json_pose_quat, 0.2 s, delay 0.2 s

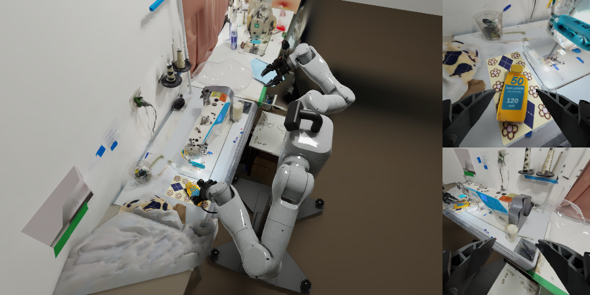R 254 -514 265, 71 39 -58, 49 -87 2, 79. L 400 182 61, 63 -25 -74, -37 -93 0, 79. Camera 98 695 1250, 19 -55 -81, -94 -33 0
{"right": {"position": [0.254, -0.514, 0.265], "rotation": [0.109, -0.859, -0.229, -0.445], "gripper": 0.079}, "left": {"position": [0.400, 0.182, 0.061], "rotation": [0.069, 0.916, -0.174, 0.356], "gripper": 0.079}}

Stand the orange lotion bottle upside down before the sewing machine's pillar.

{"right": {"gripper": 0.038}, "left": {"position": [0.404, 0.181, 0.052], "rotation": [0.067, 0.916, -0.180, 0.351]}}
